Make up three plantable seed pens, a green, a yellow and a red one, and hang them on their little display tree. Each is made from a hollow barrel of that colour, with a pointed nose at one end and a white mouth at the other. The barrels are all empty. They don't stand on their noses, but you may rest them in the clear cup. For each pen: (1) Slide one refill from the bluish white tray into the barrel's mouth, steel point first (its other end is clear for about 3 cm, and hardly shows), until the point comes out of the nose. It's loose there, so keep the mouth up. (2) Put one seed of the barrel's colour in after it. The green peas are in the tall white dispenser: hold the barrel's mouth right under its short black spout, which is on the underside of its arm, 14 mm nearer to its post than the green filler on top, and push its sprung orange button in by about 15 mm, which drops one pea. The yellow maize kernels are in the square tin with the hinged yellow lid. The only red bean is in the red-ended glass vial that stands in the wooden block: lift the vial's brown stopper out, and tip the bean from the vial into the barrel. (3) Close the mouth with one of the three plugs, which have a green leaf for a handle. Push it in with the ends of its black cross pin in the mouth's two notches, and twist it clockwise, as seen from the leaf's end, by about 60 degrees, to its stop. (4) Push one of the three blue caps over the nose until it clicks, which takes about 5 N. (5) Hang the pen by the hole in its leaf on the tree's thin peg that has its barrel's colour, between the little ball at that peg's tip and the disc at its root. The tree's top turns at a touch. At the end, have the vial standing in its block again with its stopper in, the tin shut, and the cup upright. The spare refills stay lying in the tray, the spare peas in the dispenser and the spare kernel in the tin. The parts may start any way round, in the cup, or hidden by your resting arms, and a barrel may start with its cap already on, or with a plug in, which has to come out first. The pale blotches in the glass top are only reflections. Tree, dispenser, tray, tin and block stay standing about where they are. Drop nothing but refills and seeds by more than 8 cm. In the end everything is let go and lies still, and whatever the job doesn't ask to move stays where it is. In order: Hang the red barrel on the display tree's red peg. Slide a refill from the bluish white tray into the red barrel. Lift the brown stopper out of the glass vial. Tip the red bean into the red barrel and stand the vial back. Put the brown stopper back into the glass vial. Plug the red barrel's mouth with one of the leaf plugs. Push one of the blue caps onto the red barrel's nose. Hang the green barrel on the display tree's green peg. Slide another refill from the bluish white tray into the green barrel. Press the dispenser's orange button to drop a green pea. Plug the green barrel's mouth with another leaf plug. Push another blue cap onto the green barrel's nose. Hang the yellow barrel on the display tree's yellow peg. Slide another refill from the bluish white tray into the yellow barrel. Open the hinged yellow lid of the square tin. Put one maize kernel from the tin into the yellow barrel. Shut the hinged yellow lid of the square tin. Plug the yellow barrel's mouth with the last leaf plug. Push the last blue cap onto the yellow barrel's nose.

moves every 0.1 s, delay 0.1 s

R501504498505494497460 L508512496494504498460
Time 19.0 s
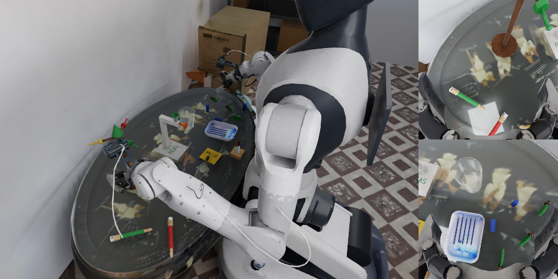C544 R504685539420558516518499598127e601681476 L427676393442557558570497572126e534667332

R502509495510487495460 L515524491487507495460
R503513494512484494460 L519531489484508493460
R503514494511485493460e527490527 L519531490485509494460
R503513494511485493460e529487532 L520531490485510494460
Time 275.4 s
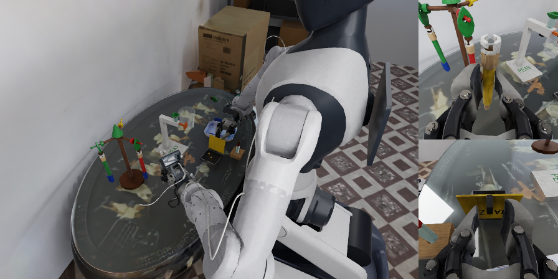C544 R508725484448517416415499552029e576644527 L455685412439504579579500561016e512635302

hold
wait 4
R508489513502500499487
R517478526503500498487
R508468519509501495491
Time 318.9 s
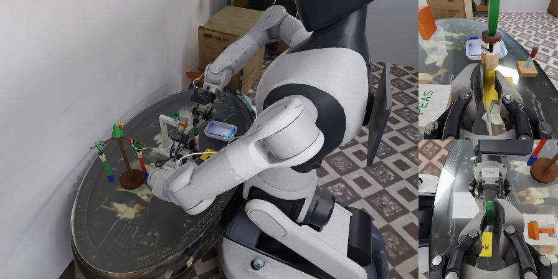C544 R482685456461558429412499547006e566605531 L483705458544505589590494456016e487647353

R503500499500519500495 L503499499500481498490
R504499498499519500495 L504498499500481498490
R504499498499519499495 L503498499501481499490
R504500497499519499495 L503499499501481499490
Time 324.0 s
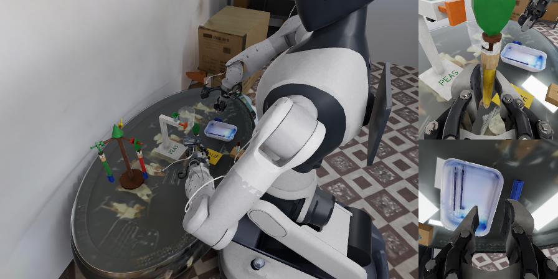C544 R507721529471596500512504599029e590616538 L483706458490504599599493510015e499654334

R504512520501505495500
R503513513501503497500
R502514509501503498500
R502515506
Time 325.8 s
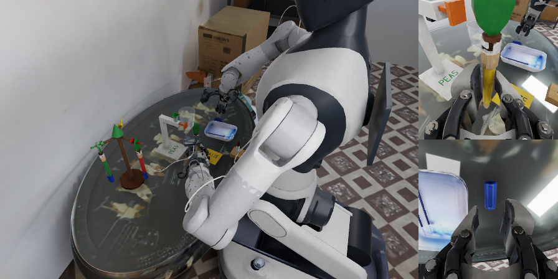C544 R509735540480598505523500597029e582622536 L483706458490504599599493510015e499654334

R501511500
R500509500
R499508500
R500508500
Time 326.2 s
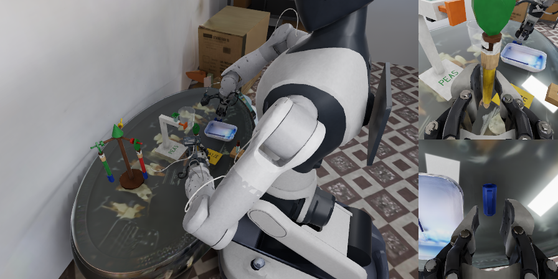C544 R510739541480598505523499597029e580624535 L483706458490504599599493510015e499654334

R499507500
R499507500
R499507500
R500505500
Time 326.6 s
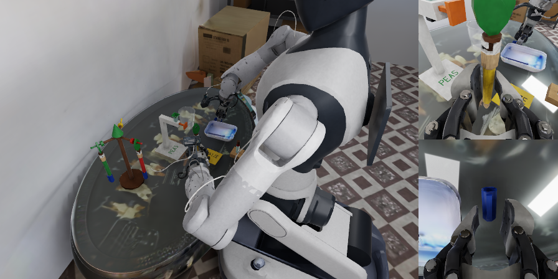C544 R510742541480598505523499597029e579626534 L483706458490504599599493510015e499654334

R500502499500500500471
R499500499500500500471
R499500500500500500483
R499500500500500500483
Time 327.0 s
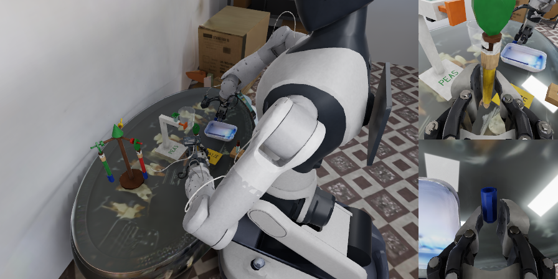C544 R510743541481598505523499597018e579626534 L483706458490504599599493510015e499654334

R499500500500500500483
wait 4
R500485499 L499496499501498493490
R500470499 L497492498503495487490
R498474501 L497493498503496491490
R497477495500498502490 L497493498503496490490
R500474489500495501490 L495491498504494485490
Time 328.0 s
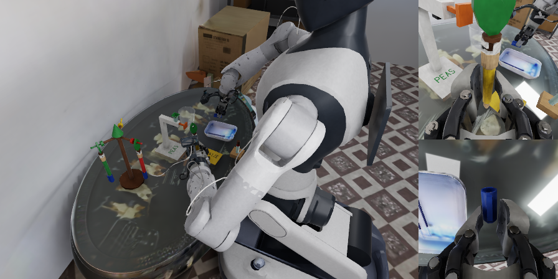C544 R510735540481598505523500597018e582622536 L482704457486503599597480514015e500654333

R498473479500491502490 L495489497505494483490
R497476473500489502490 L495489497506494484490
R499479468499488502490 L494489497506493484490
R498479468499487502490e513498501 L495489497506493484490
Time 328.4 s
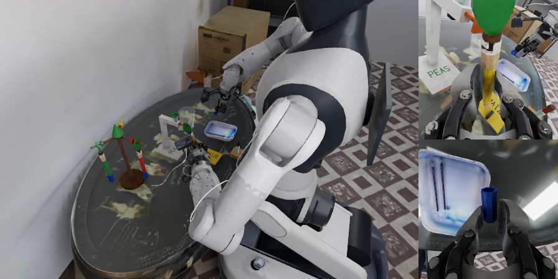C544 R509725531478598502510500599018e586618537 L480700456477500597588456520015e503655331

R499488480499492501490e509502501 L498493499503497491490
R498488478499493502490 L497493498503497491490
R500485473499490502490 L495491497505494486490
R498487479499492502490 L498493498504496490490e509503496
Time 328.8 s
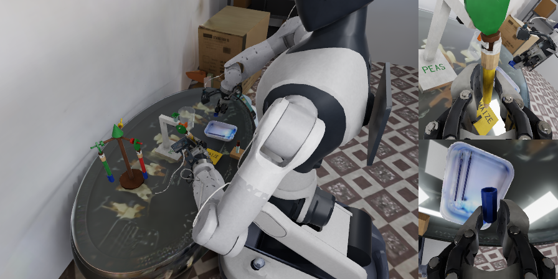C544 R509720522476597498497501600018e589617537 L478697456470498595577440523015e505656329

R498487481500492502490 L498493499504497490490
R499484475500489502490 L495490498506495486490
R499488479499492502490 L497492499504496491490
R499487480499492502490 L498493499504496491490
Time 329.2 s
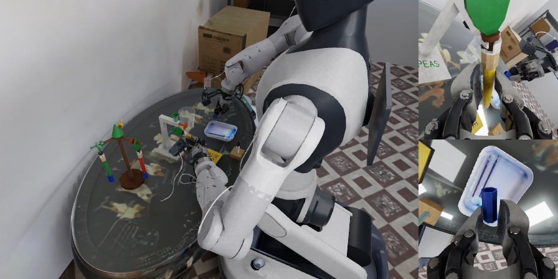C544 R508714512475597494484502599018e590616538 L477694455464497593565427523015e508657328

R499484475500490502490 L496491499506495487490
R499487480500492502490 L498492500504497491490
R498487480500492502490e502501500 L498492499505496491490
R498483474500489503490 L496490498506494486490
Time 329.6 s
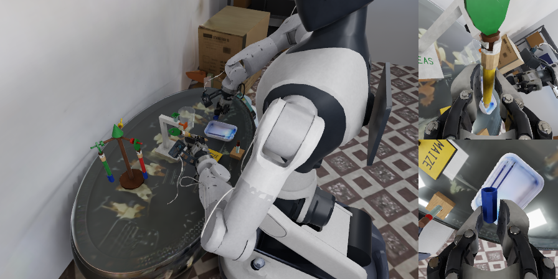C544 R508710505473596491473502596018e590614538 L476692454459497591553418521015e510657327

R498488478499492502490 L498492499504496491490
R499488479499492502490 L498491500505497491490
R498483474499490503490 L496491498507495487490
R498486480500492502490 L498492499505497491490e511504499
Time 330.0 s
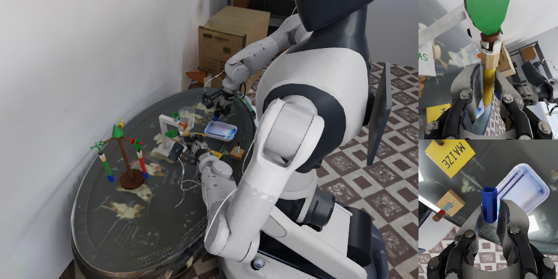C544 R508705496472595486461502592018e590614538 L474689454452498588537409518015e512658326

R498486480500492502490 L498492499505496491490e511505499
R497483474500489503490 L495491498507494487490
R498487479500492503490 L497492499505496491490
R498488482500493503490e497502500 L497492499505497492490
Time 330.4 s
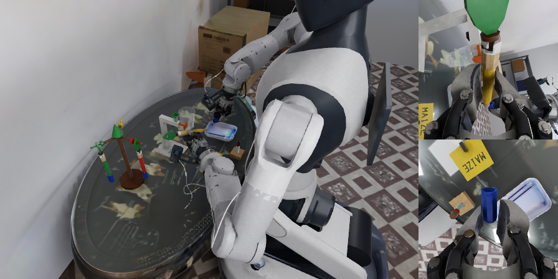C544 R508699487472594482450501586018e588613538 L474687453447499585522403512015e516660326

R499488481500492502490 L496493498505496491490
R499488479499492502490 L497492499505496491490
R499492487500495501490 L498495500503498494490
R496494491 L499497500
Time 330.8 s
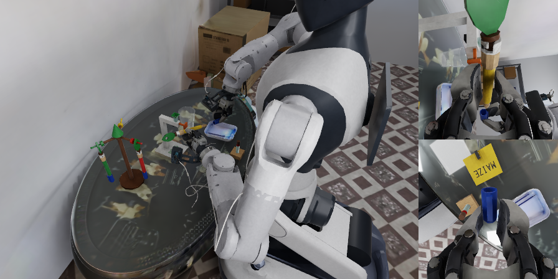C544 R508695480471594479442500581018e586613537 L472684453443500582510401507015e518660326

R493495491500498501490
R493495491
R494496494
R495497495500499501490
